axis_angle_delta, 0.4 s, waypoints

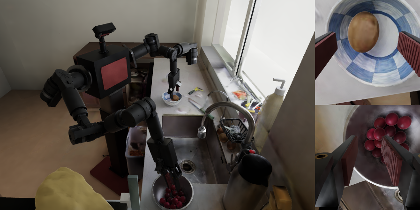R 732 -422 129, 34 -2 -94, -94 0 -34, 31. L 350 252 87, -8 29 -95, 0 -96 -29, 75. Camera 929 -826 824, -46 68 -57, 83 56 0

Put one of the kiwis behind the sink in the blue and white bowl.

right position: 0.0 0.0 0.1; rotation: 0.23 0.97 -0.04 0.6; gripper: 3.4
left position: 3.6 -3.5 3.5; rotation: -0.49 -0.11 0.86 15.7; gripper: 7.6
